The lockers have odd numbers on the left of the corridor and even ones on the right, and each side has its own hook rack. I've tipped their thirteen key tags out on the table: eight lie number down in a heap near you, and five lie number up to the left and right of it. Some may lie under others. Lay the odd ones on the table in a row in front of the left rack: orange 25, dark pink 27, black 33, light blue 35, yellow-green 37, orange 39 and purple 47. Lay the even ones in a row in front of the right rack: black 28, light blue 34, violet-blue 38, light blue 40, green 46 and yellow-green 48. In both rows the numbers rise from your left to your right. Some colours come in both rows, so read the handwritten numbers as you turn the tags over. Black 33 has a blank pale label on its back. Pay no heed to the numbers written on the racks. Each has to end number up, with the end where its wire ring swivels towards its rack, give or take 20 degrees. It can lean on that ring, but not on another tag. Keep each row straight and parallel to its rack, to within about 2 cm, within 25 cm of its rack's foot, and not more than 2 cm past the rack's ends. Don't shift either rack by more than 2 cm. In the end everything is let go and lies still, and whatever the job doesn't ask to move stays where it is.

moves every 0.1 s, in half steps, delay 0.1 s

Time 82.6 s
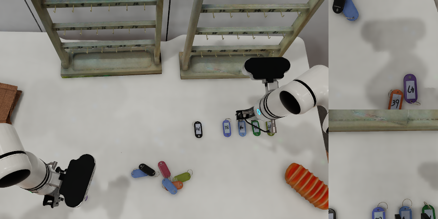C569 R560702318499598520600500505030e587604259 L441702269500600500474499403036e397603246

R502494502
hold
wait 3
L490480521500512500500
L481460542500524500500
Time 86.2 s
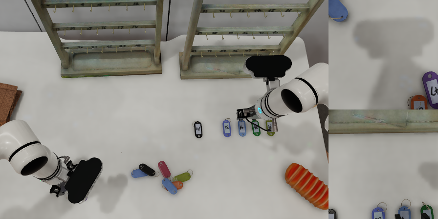C569 R561701318499598520600500505030e588603259 L442716276500600500453500412028e405609248

L500504500500500500491
L498500500500500500491
L498496498500500500493
L498478498500500500495
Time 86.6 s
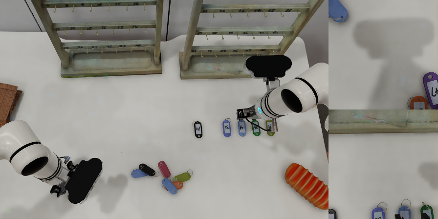C569 R561701318499598520600500505030e588603259 L442716276500600500453500412021e404609248

L498464498500500500495
L500446502500500500506
L500432502
L500454502
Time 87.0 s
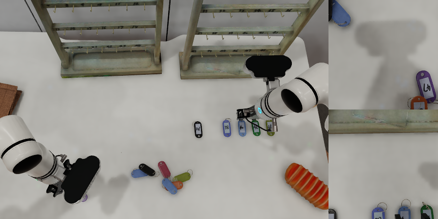C569 R561701318499598520600500505030e588603259 L442707276500600500454500411021e402605249

L500484502
hold
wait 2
L519490514502486500500
L539478530502470498500
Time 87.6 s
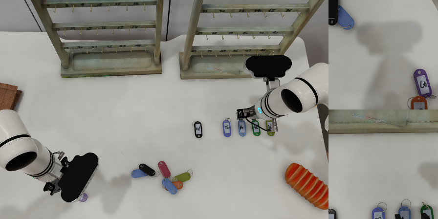C569 R561701318499598520600500505030e588603259 L442703276500600500455500410021e401603250

L554480542504466496500
L550488541506462499500
L550494537506462497500
L548494537504464496500
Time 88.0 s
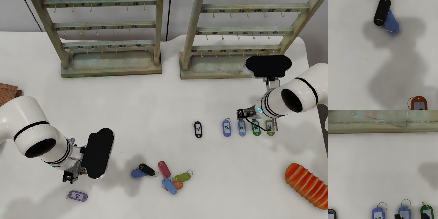C569 R561701318499598520600500505030e588603259 L452700284501600503481504402021e408604254

L544496537504464496500
L544498537504464496500
L541500534505462494500
L541500532505462494500
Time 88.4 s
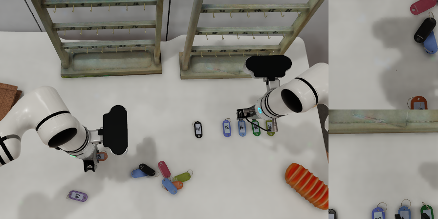C569 R561701318499598520600500505030e588603259 L461699291503600507509506401021e415606257

L539500532505462494500
L541500530505462494500
L537500530505462494500
L537500528505464492500
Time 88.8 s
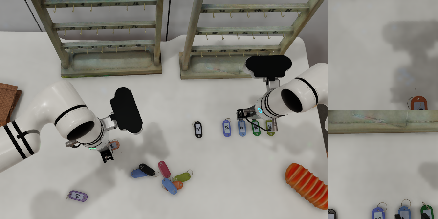C569 R561701318499598520600500505030e588603259 L469700297504599510537508408021e422608258

L533502528505464492500
L534502526503462492500
L532502525503462492500
L532502525505464492500
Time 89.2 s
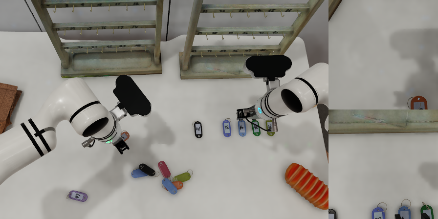C569 R561701318499598520600500505030e588603259 L475700302506599514562508422021e428610259

L530504523503464492500
L528504521503462492500
L526504523503462490500
L526504521503464490500
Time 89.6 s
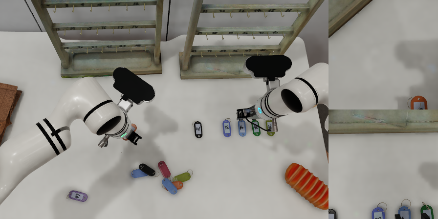C569 R561701318499598520600500505030e588603259 L481701306507598518582505443021e433611259

L524504521503464490500e518496504
L524504519503464490500e518494504
L522504518503464490500
L520506516503464490500
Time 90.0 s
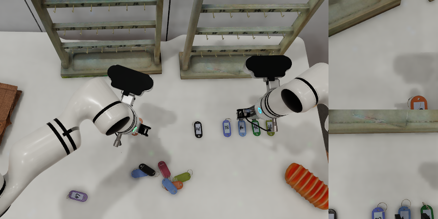C569 R561701318499598520600500505030e588603259 L485702310509597521595499468021e437611259

L520508516503464488500
L519508514501464488500
L517512512501464488500
L515514512501464488500e512500499
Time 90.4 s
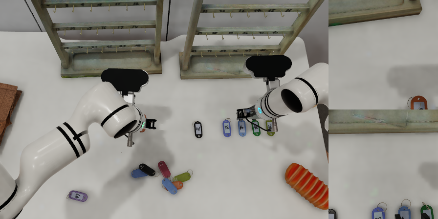C569 R561701318499598520600500505030e588603259 L489703313510596525599491494021e440613258

L508526505501480494500e512498501
L500536502
L500538500
L502534500
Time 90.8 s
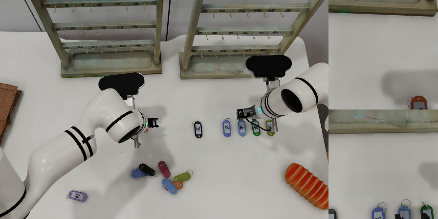C569 R561701318499598520600500505030e588603259 L490709314510596527599488507021e443613257

L502524500
L502516500
L502510500
L502506500e499492508
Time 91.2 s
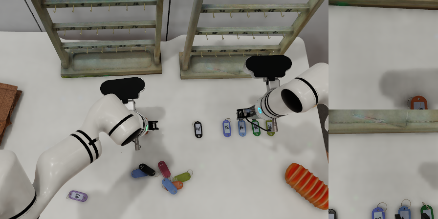C569 R561701318499598520600500505030e588603259 L490713314510596527599488507021e446614256

L502504500500500498514e497490510
L498502504502502500510
L498500502502500500506
hold
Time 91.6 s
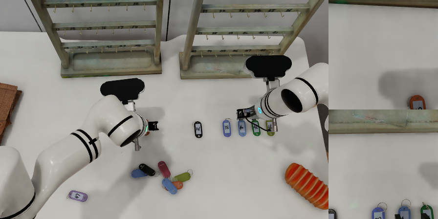C569 R561701318499598520600500505030e588603259 L491714314511596527599487507031e446613257

L498494502
L496490502
L495472493498496500500
L491458487496492500500e466476521
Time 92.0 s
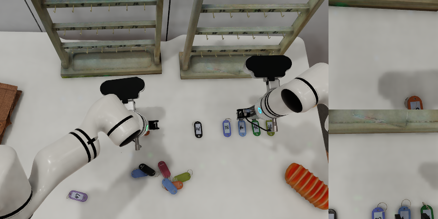C569 R561701318499598520600500505030e588603259 L491712314511596527599487508031e444612258

L477456471496486500506e448476519
L466460456496482502506
L461464446494480501500
L473476465496488500500
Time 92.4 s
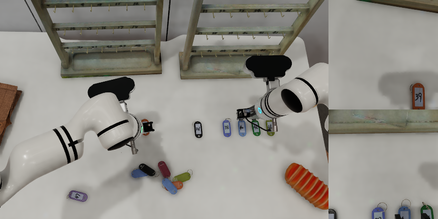C569 R561701318499598520600500505030e588603259 L486703307508596525597486521036e435609260

L472484463496488500500
L463486450494482499500
L456486439494480499500
L468490458496486500500
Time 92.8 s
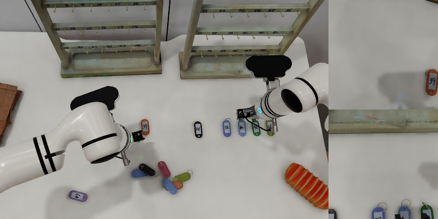C569 R561701318499598520600500505030e588603259 L480699299506597522594487533036e426609259

L470494459496484500500
L463494450494476499500
L461496448494478499500
L461498448494474499500
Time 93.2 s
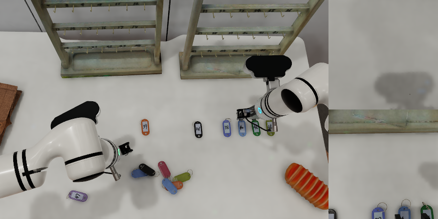C569 R561701318499598520600500505030e588603259 L473698289504598519588487546036e420611256

L458500443492468501500
L472500461494480501500
L477500467496480500500
L472502461496468500500
